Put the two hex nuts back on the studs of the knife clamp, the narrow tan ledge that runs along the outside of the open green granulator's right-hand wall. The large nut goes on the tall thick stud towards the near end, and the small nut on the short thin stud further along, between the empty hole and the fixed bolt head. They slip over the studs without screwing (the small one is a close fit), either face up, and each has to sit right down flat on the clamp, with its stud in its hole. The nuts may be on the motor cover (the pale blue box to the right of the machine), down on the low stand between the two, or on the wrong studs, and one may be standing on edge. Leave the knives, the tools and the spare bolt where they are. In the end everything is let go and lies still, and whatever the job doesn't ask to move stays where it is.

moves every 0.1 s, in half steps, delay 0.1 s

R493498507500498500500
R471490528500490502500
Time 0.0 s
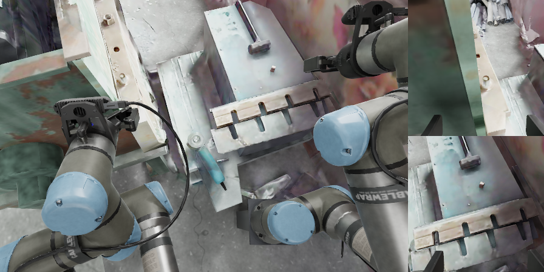C571 R580628340501588547600498502087 L443629313482557580598509515088

R437476560501480504500
R399466593503470506500
R364462620503460506500
R332466640505452507500
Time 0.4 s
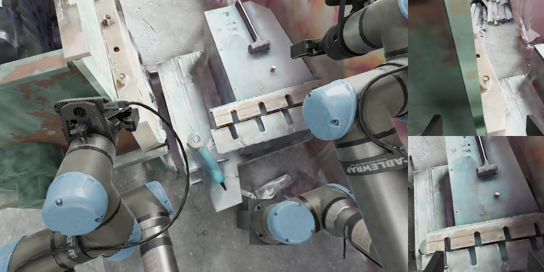C571 R567624352492588547599500516087 L443629313482557580598509515088

R302472654505446507500
R274484658507442509500
R250498657507438509500
R232516647509434511500
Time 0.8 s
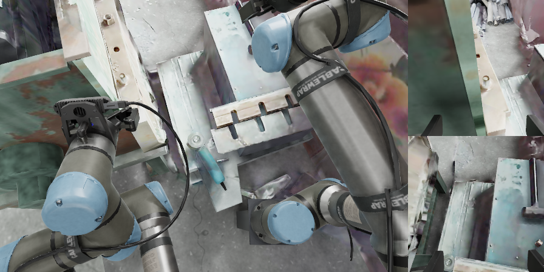C571 R530620380472585544588504548087 L443629313482557580598509515088

R220536632512434513500
R218554612514436512500
R225570589514440512500
R242580567514442512500
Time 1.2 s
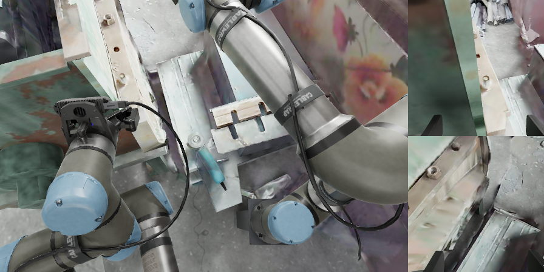C571 R480627403449579534561505579087 L443629313482557580598509515088

R266586544512448513500
R298582526511454511500
R334574511509462509500
R377560503507472507500
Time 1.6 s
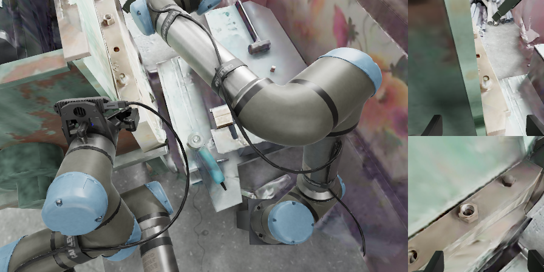C571 R439642411435573521532502595087 L443629313482557580598509515088

R423538500505484505500
R466516500502494502500
R490502499
hold
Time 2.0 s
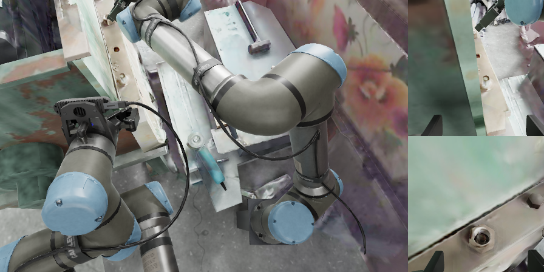C571 R426649411431571516523500597087 L443629313482557580598509515088

hold
hold
hold
R492510501500498500475
R482518504500496500475
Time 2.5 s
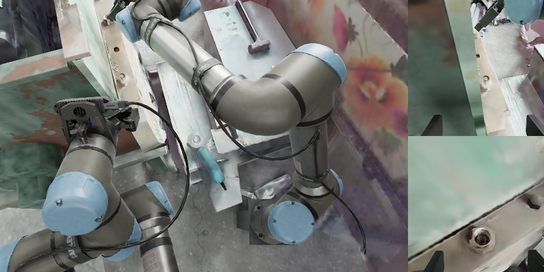C571 R426649411431571516523500597087 L443629313482557580598509515088

R478520505500496502476
R478516505500496502492
R480516503
R480518503
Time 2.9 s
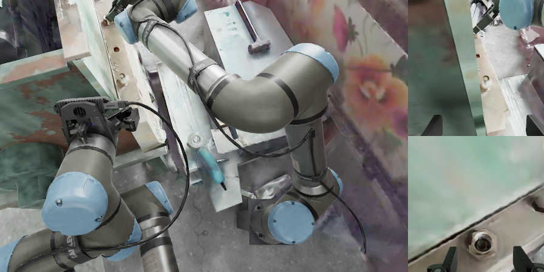C571 R422652412431571514521500598062 L443629313482557580598509515088

R482516502500498500500
R484514504
R484512504
R486512502
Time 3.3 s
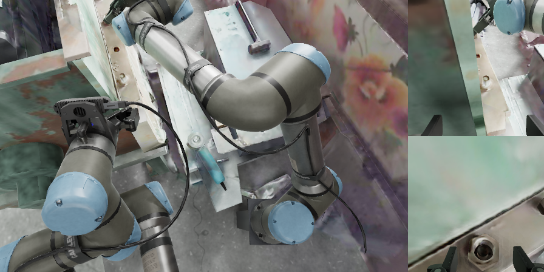C571 R419655412431571514519500598062 L443629313482557580598509515088

R488510502
R492508501
R494506501
R494506503
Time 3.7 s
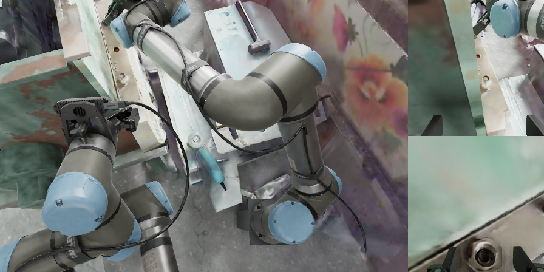C571 R417657412431571514519500598062 L443629313482557580598509515088

R496502502500498500460
R496502502500498500460
R498500500500498500460
R500500500500500500460
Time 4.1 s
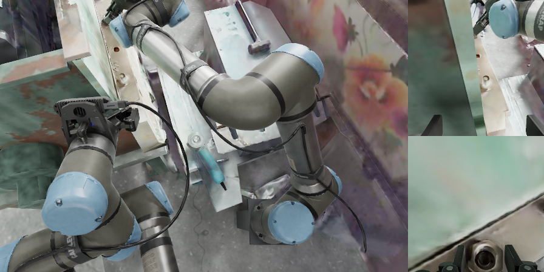C571 R417658413431571513518500598042 L443629313482557580598509515088

R500500500500500500462
R500500500500500500462
R500480500500500500462
R500460500
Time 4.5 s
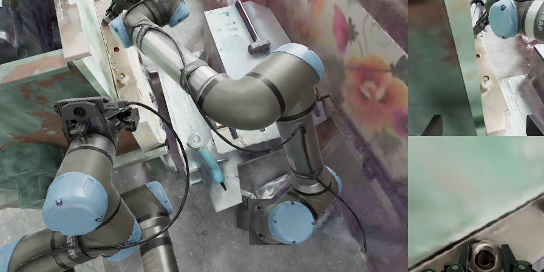C571 R417658413431571513518500598038 L443629313482557580598509515088

R500462500
R502478500
R502494500
R502494500
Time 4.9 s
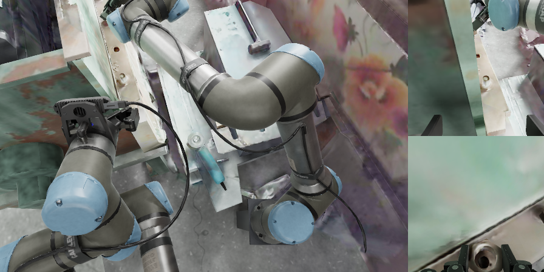C571 R417653413431571513518500598038 L443629313482557580598509515088

R500496500
R500496500
R500496500
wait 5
R506496487500498500490
R525490457500488498490
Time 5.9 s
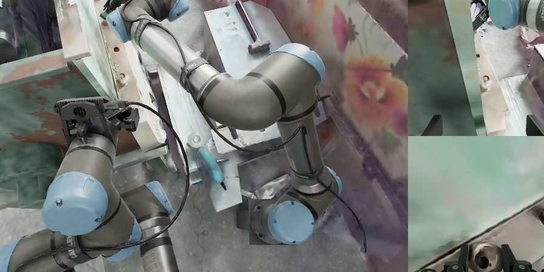C571 R417653413431571513518500598038 L443629313482557580598509515088

R549484411501476496490
R574480368501464494490
R594478337501458496490
R606482317500456498490
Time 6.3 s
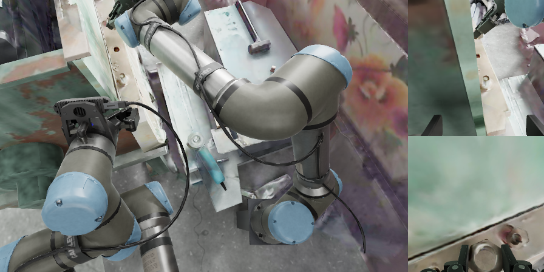C571 R427649396431573502503499600038 L443629313482557580598509515088

R610490315498456500490
R603498330498462500490
R585502362498468502490
R555504412498480502490
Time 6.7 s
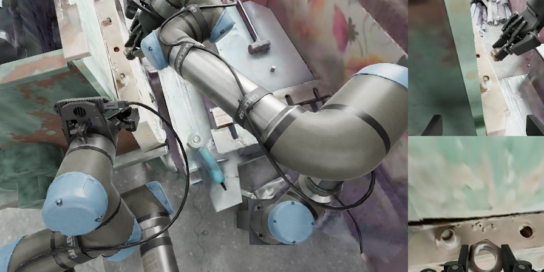C571 R446647364433572484476500597038 L443629313482557580598509515088

R525504461498490502490
R507504491
R500504498
hold
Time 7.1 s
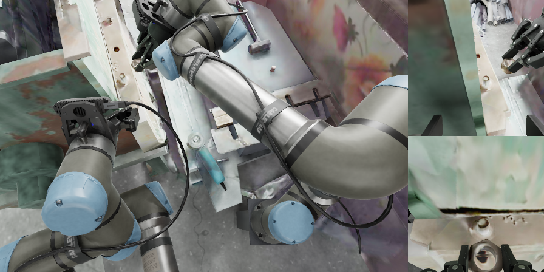C571 R451647356433572479470500595038 L443629313482557580598509515088

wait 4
R473506493
R421514480
R398518473
R431510481
R479504495
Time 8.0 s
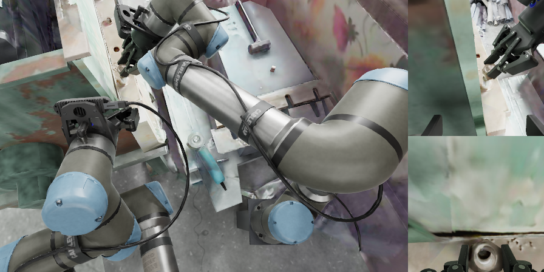C571 R438650352433572479470500595038 L443629313482557580598509515088

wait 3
R500502500
R500504500
R500506500
R500508500
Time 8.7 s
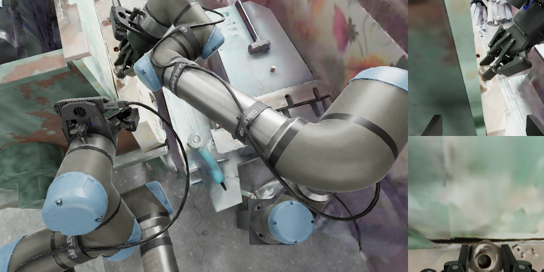C571 R437650352433571479470500595038 L443629313482557580598509515088

R500506500
R500506500
R500506500
R500508500
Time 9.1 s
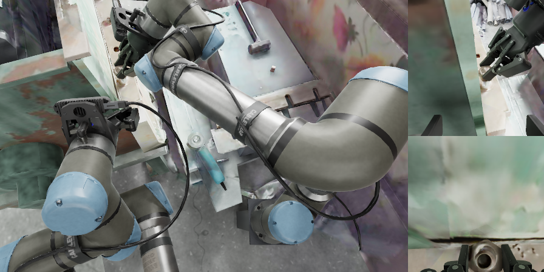C571 R437651352433571479470500595038 L443629313482557580598509515088

R500508500
R500508500
R500508500
R502508500
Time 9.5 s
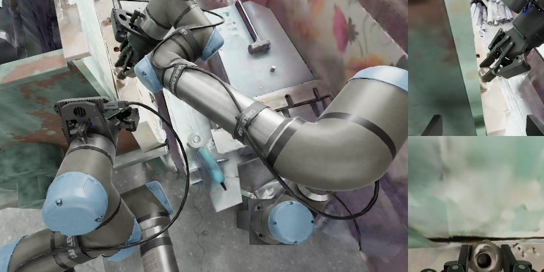C571 R437652352433571479470500595038 L443629313482557580598509515088

R502506498
R502504498
hold
hold
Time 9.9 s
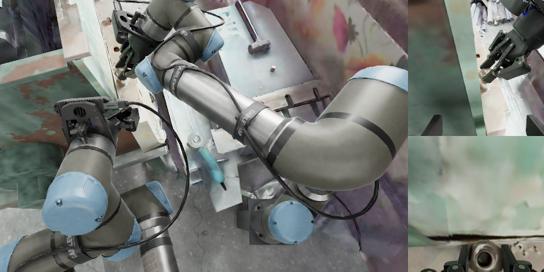C571 R437653352433572479470500595038 L443629313482557580598509515088

hold
R500510500
R500518500
R500522500
R500522500
R500516500
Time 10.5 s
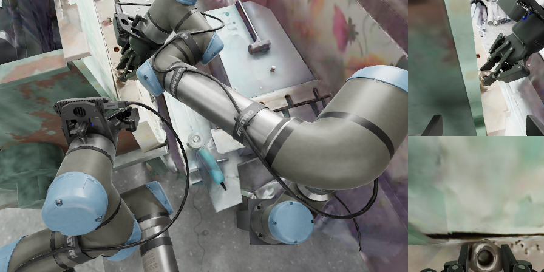C571 R437655352433571479470500595038 L443629313482557580598509515088

R500512500
R500508500
R500506500
R500504500500502498521
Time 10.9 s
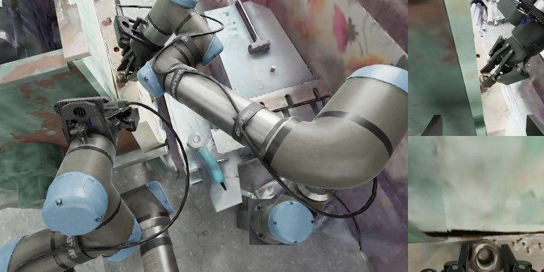C571 R437657352433571479470500595038 L443629313482557580598509515088

R500504500500502498521
R500502500500500500521
R500500500500500502515
R508482503
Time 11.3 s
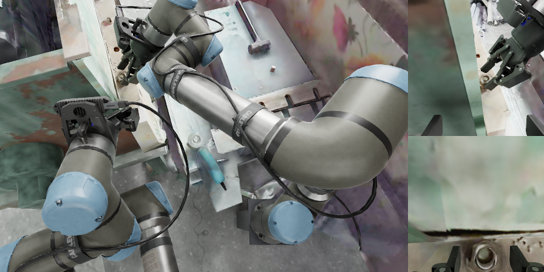C571 R437657352433572479470500596057 L443629313482557580598509515088

R519468506
R532440512500500498496
R536426512
R525446509
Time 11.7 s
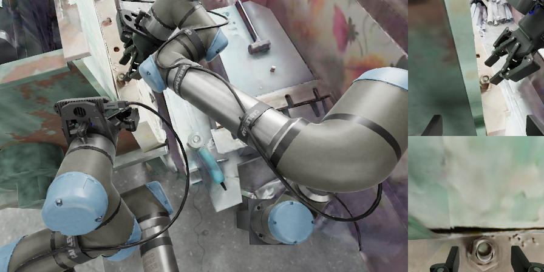C571 R441651353434572479471501596057 L443629313482557580598509515088

R510476503
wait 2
R505506509502502498500
R520530534501508490500
R545564569499518478500
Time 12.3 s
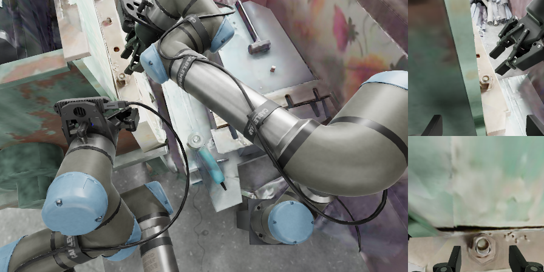C571 R444647354434573480471500596054 L443629313482557580598509515088

R575600601497526464500
R609624625498534452500
R643644639499538442500
R677652643498540436500
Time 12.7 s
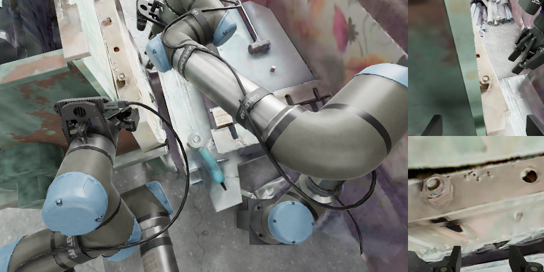C571 R459665373451586489489506599054 L443629313482557580598509515088

R709654639495540430500
R736646627495540426500
R754632611494538424500
R764614592495532426500
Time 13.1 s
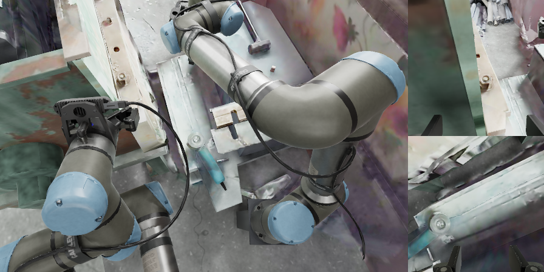C571 R497692397491599495517507598054 L443629313482557580598509515088

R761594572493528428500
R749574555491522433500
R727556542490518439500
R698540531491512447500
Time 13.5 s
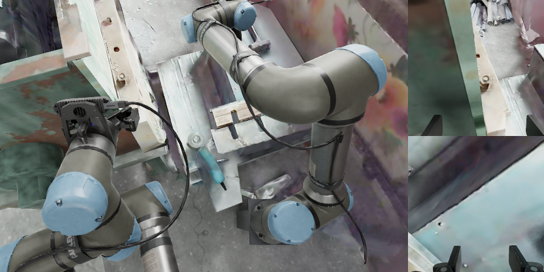C571 R544708410534593488535499594054 L443629313482557580598509515088

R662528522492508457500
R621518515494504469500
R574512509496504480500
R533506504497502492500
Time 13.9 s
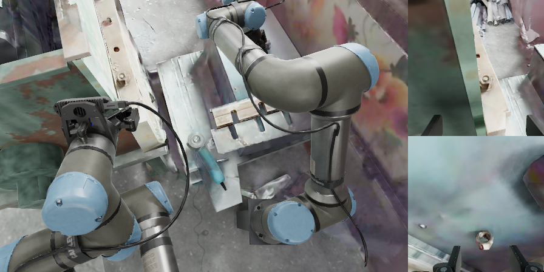C571 R571713414555581482539494592054 L443629313482557580598509515088

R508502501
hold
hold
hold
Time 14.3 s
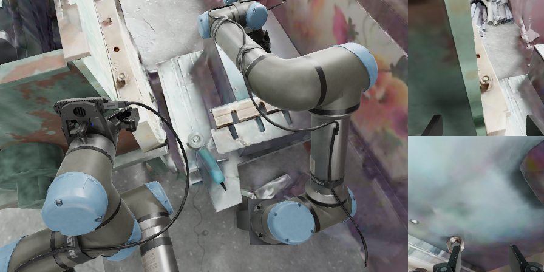C571 R574714414557580481539494592054 L443629313482557580598509515088

hold
R505504489500500498500
R507508477499502496500
R510510468499502494500
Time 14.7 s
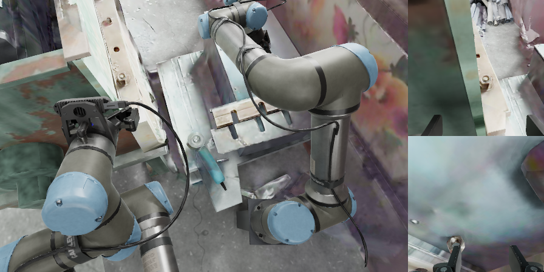C571 R574714413557580481540494592054 L443629313482557580598509515088

R507504477
R509506477499500496500
R511506476498502496500
R512508470
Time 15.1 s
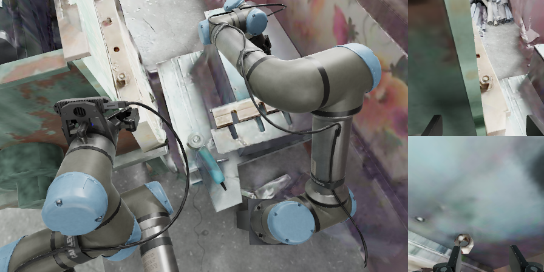C571 R576716409559578479540493591054 L443629313482557580598509515088

R511508472498502496500
R512508470499502496500
R511506474499502494500
R511512478
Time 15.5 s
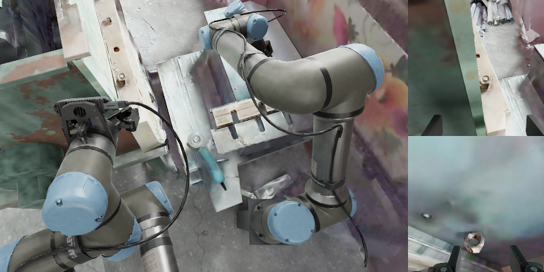C571 R578718403561576477541494591054 L443629313482557580598509515088

R514518486
R517522488
R518522486
R518522486500500498500
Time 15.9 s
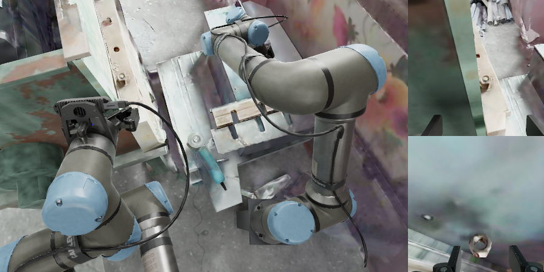C571 R581722400562575477542493591054 L443629313482557580598509515088

R518522486
R513514492
R509514495
R510512497
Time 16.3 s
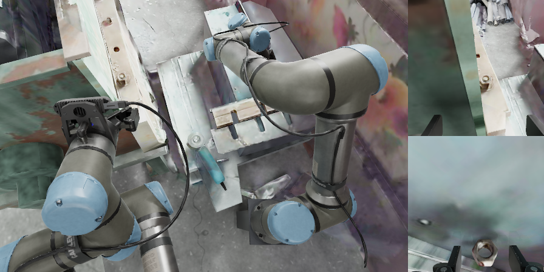C571 R583725398563574477542493591054 L443629313482557580598509515088

R509512495
R508508497
R506504497500500500460
R504502499500502500460
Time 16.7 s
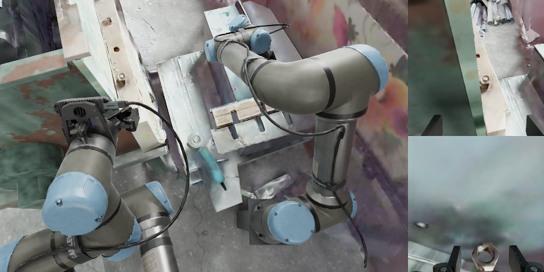C571 R584726398563575477542493591054 L443629313482557580598509515088

R502502498500500500460
R500500500500500500462
R500502498500500500470
R500500500500500500470
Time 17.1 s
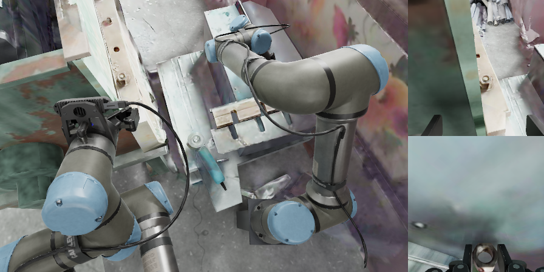C571 R585727398563574477542493591030 L443629313482557580598509515088

R500486500500500500470
R500470500
R500448500
R500434500
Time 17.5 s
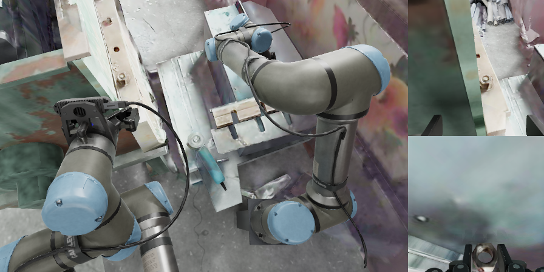C571 R585724398563574477542493591030 L443629313482557580598509515088

R500452502
R500476502
hold
hold
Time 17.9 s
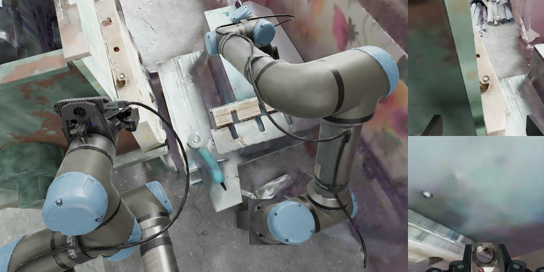C571 R585717398563574477542493591030 L443629313482557580598509515088

hold
R490500503500500502490
R465502512503502510490
R425506528507502521490
R380508543510502535490
R340506555514502545490
R302496563515500555490
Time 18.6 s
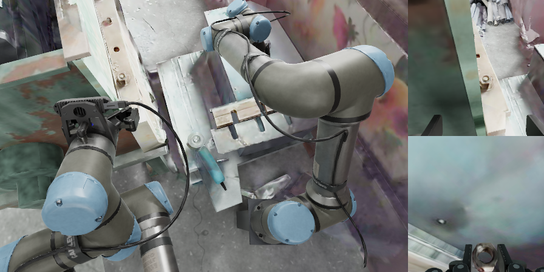C571 R570717403550584480544495590030 L443629313482557580598509515088

R271482569516496562490
R243460573517490570490
R222436567517486574490
R209410557518480578490
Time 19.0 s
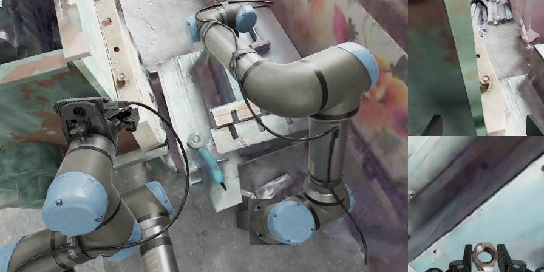C571 R528712416513599490541503591030 L443629313482557580598509515088

R207384541518474578490
R216362522518470578490
R234344501515468575490
R262338482515466569490
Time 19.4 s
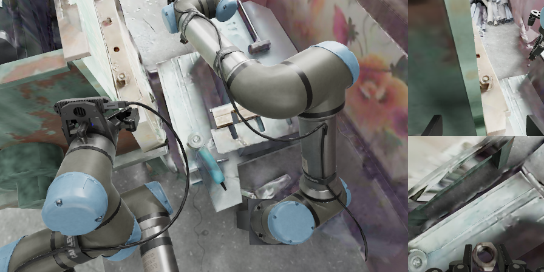C571 R475690423464593500523509597030 L443629313482557580598509515088

R292338468514466563490
R330352459513468555490
R367374456510472545490
R406404461508478531490
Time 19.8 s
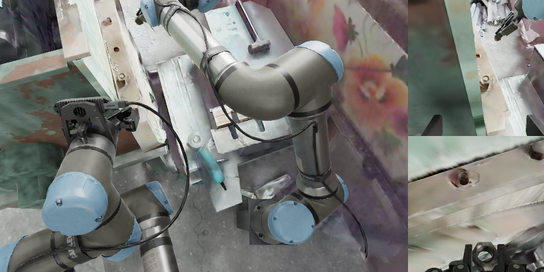C571 R439662417432573496499505600030 L443629313482557580598509515088

R444442475504486520490
R476476489503494508490
R494496497
hold
